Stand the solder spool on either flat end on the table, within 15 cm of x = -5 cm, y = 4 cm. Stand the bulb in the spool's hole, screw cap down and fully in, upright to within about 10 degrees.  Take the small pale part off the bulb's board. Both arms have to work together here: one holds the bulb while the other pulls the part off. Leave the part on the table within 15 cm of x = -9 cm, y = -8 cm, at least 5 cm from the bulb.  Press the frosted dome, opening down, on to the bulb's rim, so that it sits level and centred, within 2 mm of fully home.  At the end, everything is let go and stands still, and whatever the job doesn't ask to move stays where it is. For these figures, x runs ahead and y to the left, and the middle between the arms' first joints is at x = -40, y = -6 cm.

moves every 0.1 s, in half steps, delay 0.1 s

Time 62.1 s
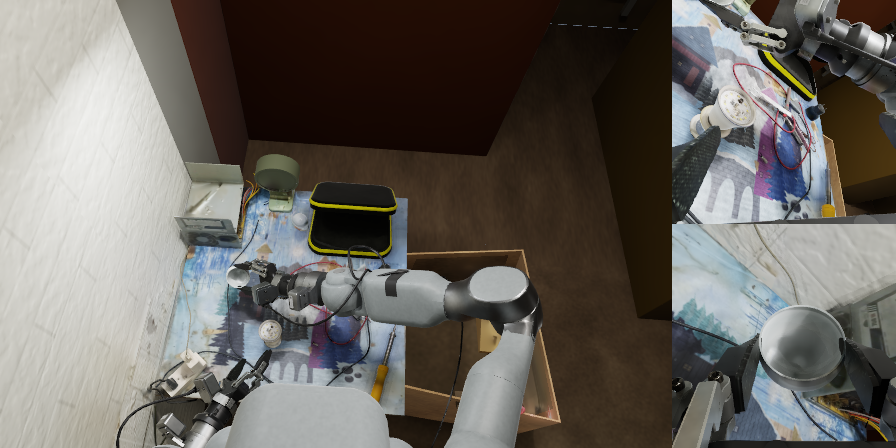C562 R449793369415543532485424563057e585712325 L469784319543532584562421498099e414725176

R530478463557468491490
R528480459561470490490
R527482453561472490490
R529486453561474490490e525480490
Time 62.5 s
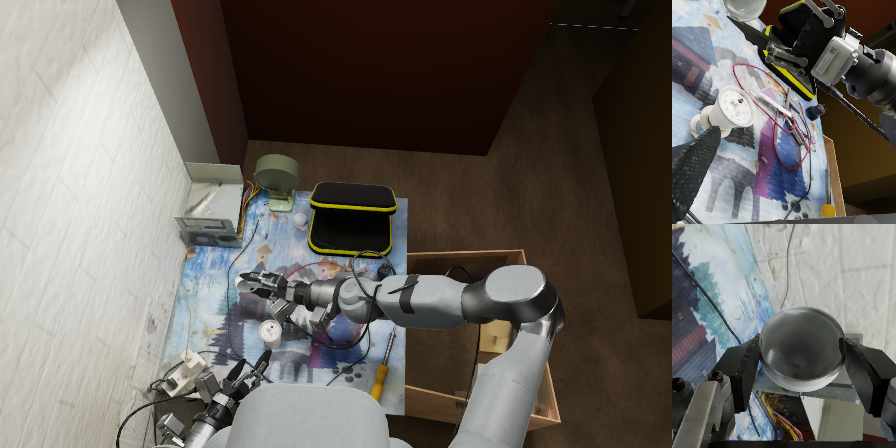C562 R456789362411535530469406517057e591706323 L469784319543532584562421498099e414725176

R527484453561472490490e524482488
R527482453560472492490
R525484455562474492490
R527488453563474490490
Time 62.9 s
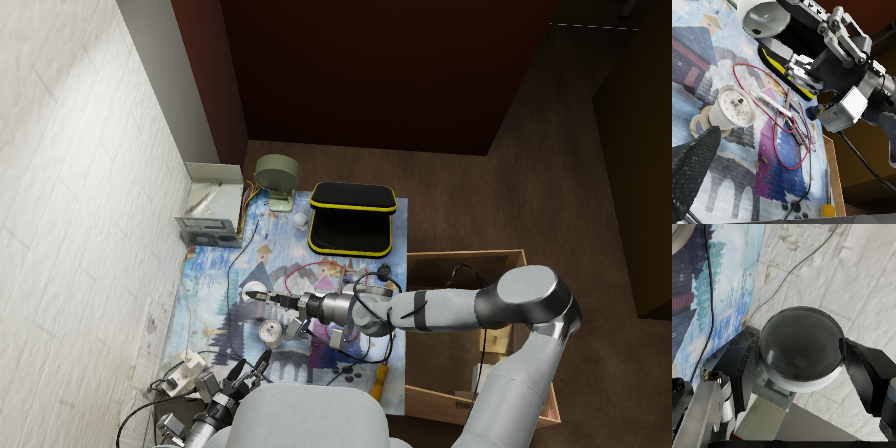C562 R461786353407527526464413465057e594701322 L469784319543532584562421498099e414725176

R522494448561474486490
R518496448561476486490
R513498443563476486490e504484497
R515504443562478484490e509492494
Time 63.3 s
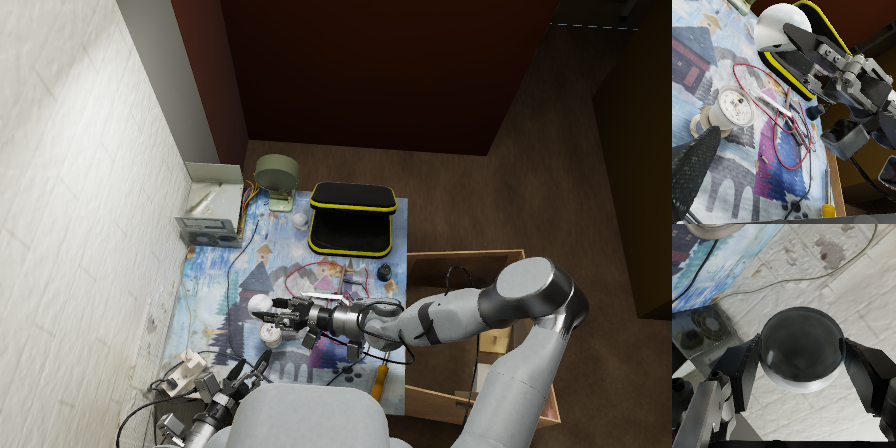C562 R466785344406525521468445423057e593694323 L469784319543532584562421498099e414725176

R514500447559480486490
R511500442559478486490
R506500438549482488490e509500494
R503502435535486490490e536524482
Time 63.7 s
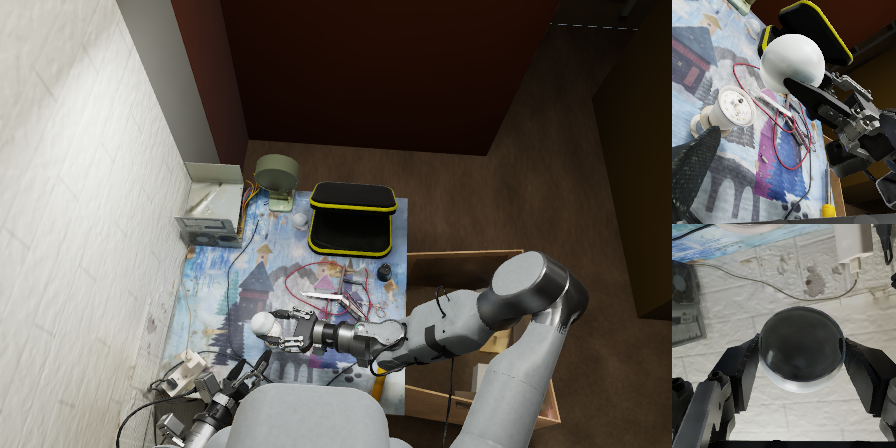C562 R468786334405526518478490403057e591691323 L469784319543532584562421498099e414725176

R494494438516494497490
R484488438
R481488446e531538481
R483488456e541546475
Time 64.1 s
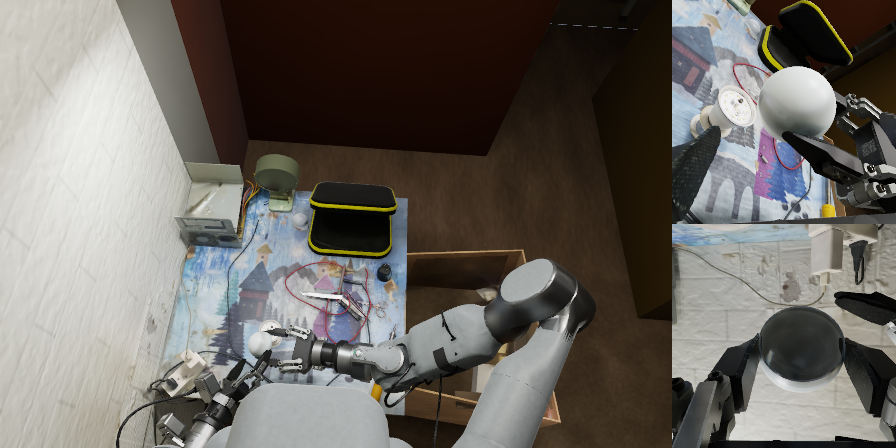C562 R467785323405527517483502402057e595694321 L469784319543532584562421498099e414725176

R488488476
R491490483
R496496490e514514490
R499498494e514514490
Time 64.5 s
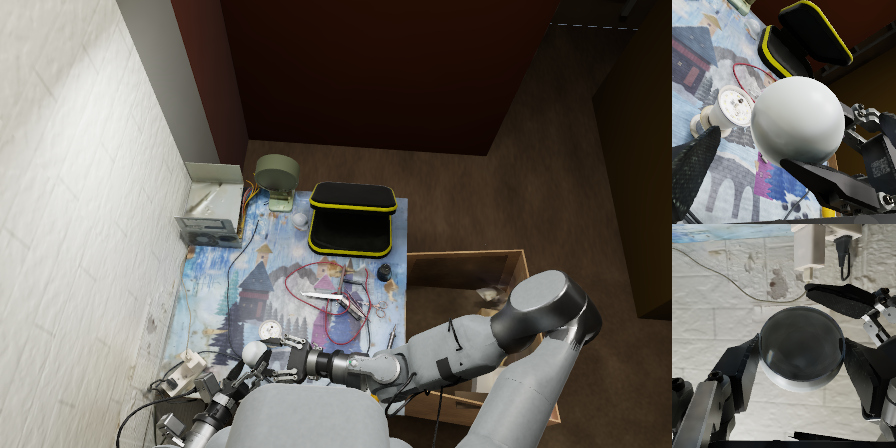C562 R465784319405527517483502402057e600700318 L469784319543532584562421498099e414725176

R499496496
R499498496
R499498496
hold
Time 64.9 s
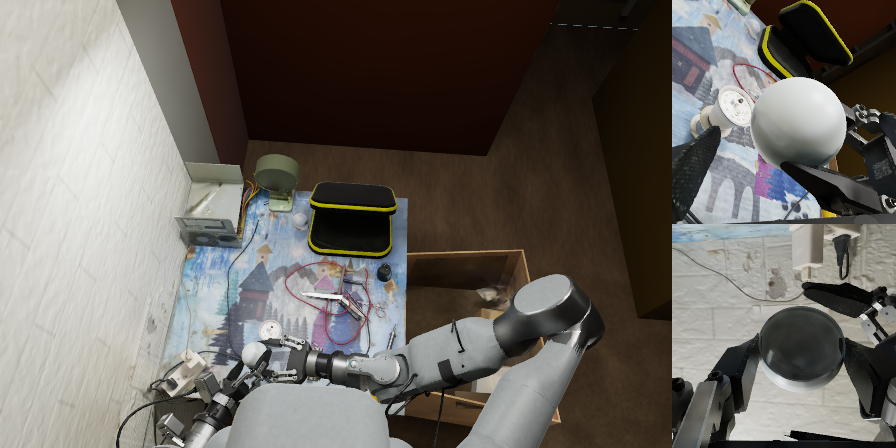C562 R465784319405527517483501402057e601701317 L469784319543532584562421498099e414725176

hold
hold
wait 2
L500500500500500500475
L500500500500500500475
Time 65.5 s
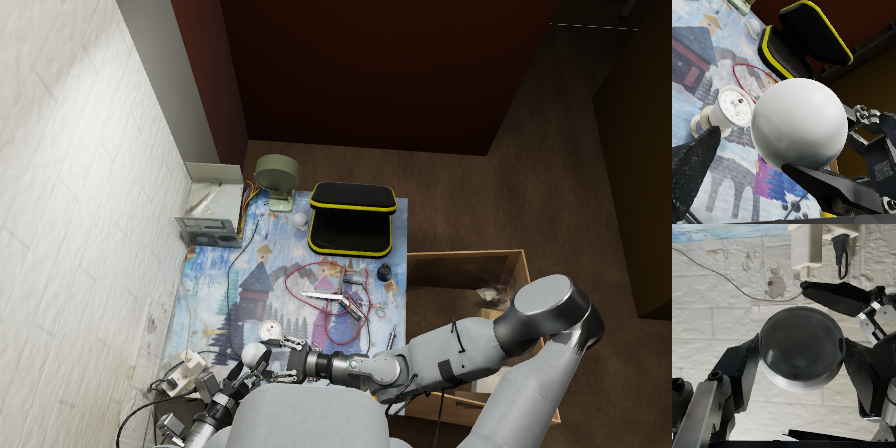C562 R465784318405527517483501402057e602701317 L469784319543532584562421498096e414725176

L500500500500500500460
Re511512492 L500500500500500500462
Re511512492 L500500500500500500473
L500500500500500500486
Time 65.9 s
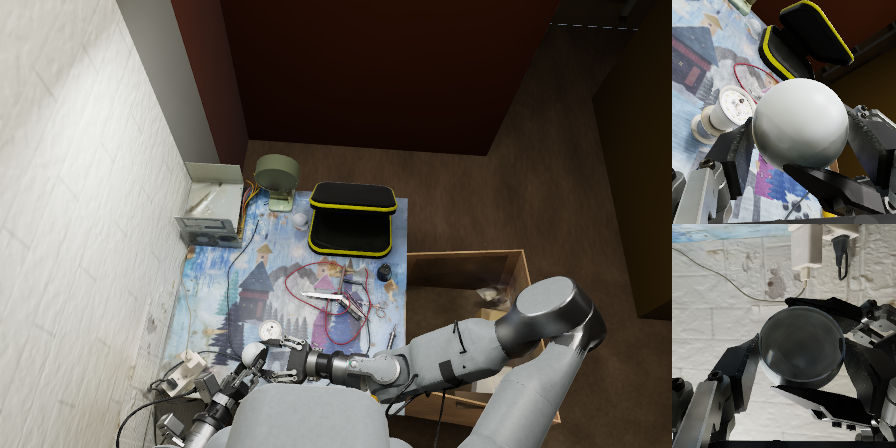C562 R465784318405527517483501401057e602702316 L469784319543532584562421499057e414725176

L500500500500500500486
L500500500500500500486
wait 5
R500500500502500500514
R500500500502500500512
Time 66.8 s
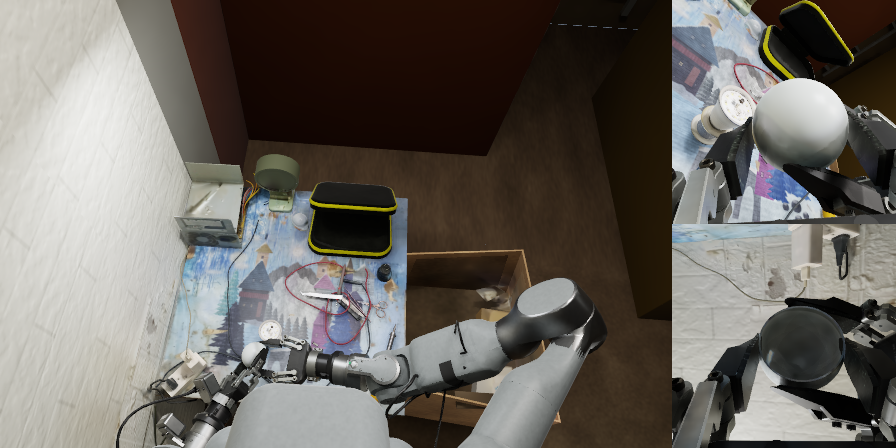C562 R465784318405527517483501402058e603702316 L469784319543532584562421499057e414725176

R512498498500500500513
R524496496500500500506e538506470
R544494499e555498454
R557492503500500498500
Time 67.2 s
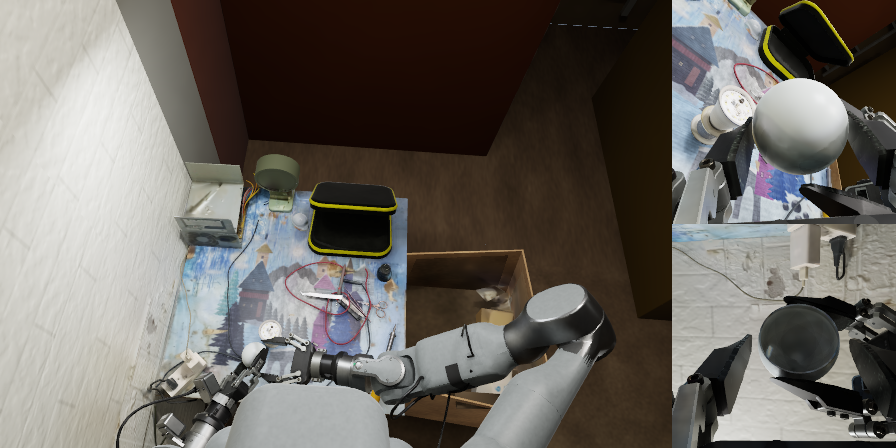C562 R469783318405527516483502401070e607702313 L469784319543532584562421499057e414725176

R558508523500498490500
R555520542499496484500
R553534564499496480500e517470481
R554544580500496478500e509476490
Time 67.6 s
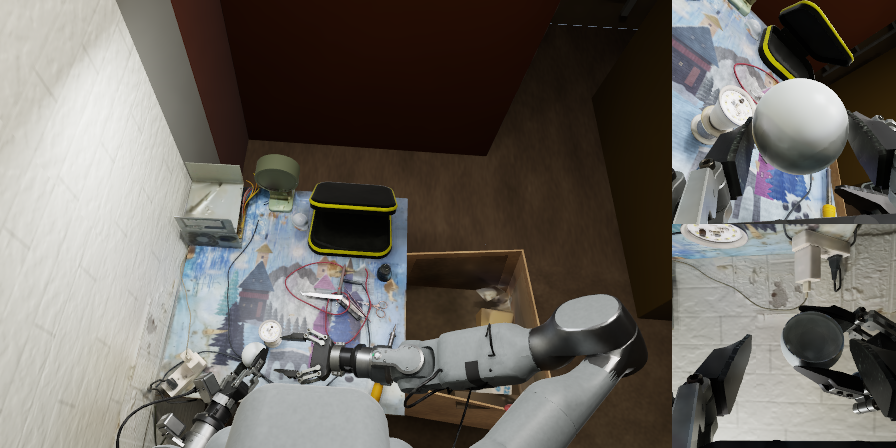C562 R479785321407534512487500401070e614696307 L469784319543532584562421499057e414725176

R548542585500496478500
R546540582502496477500
R532528562503496483500
R524520545502498489500
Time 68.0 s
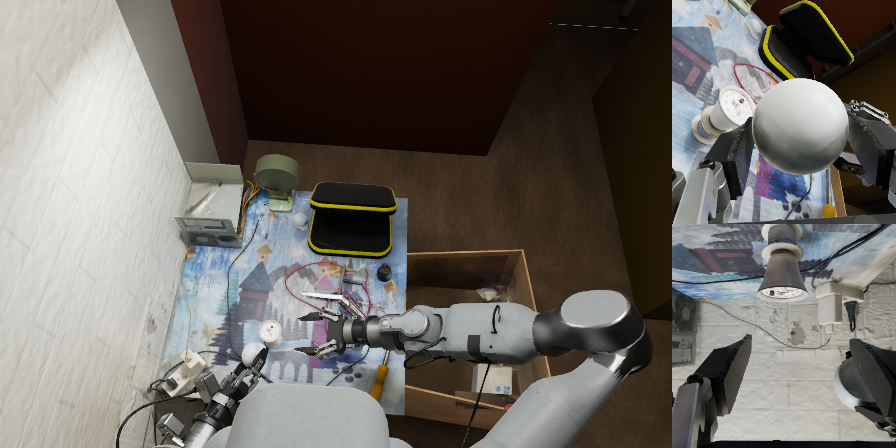C562 R489793335413548508491501400070e613691307 L469784319543532584562421499057e414725176

R512510524
R506504513
R503502504
R503502504
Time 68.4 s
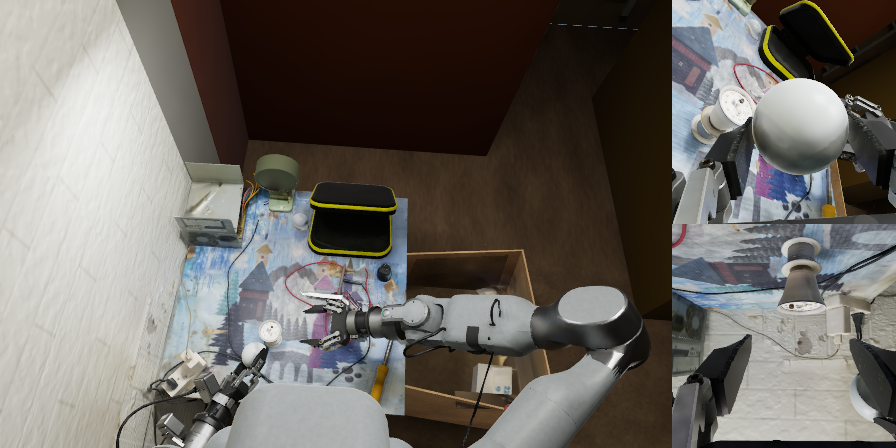C562 R491795339414550508492501400070e612690308 L469784319543532584562421499057e414725176

R503502504
hold
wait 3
L502502500500500502490e502502500
L505506505505504507490e501512504
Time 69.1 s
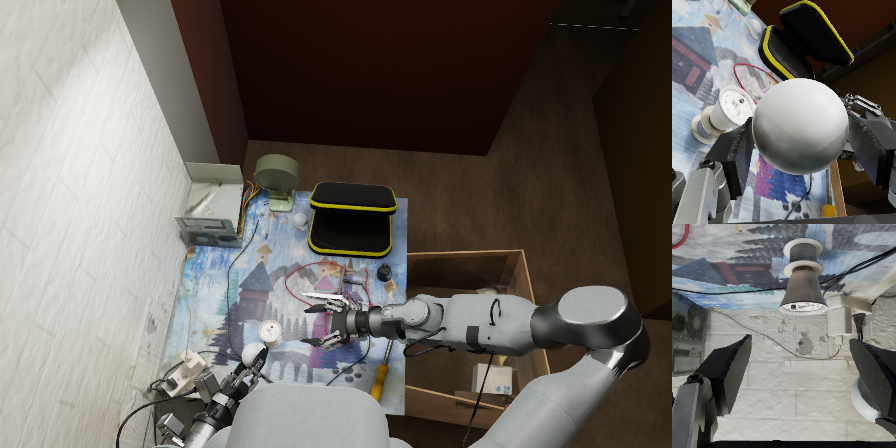C562 R491795339414551508492502400070e612690308 L469784319543532584562422499057e415725177

L510510513509510517490e500528510
L513518520514516526490e499540518
L516522526517520532490e498550525
L517530530518520538490e497556529
